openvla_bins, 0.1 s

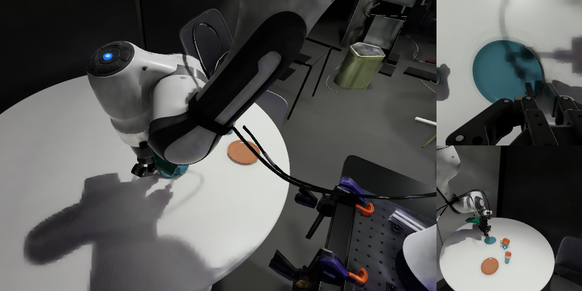R -149 54 647, 0 52 86, -44 77 -46, 20. Camera 537, 9 -72 -69

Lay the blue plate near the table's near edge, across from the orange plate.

128 128 128 128 128 128 57
